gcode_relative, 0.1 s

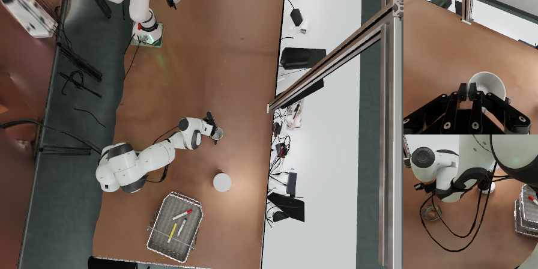R 563 323 123, 55 14 -82, 46 -88 16, 4. Camera 498 129 1531, -1 10 -100, 99 11 0

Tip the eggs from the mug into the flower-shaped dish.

G91 G1 X0.6 Y1.4 Z-2.2 A2.8 B-0.1 C-2.4 S0.5
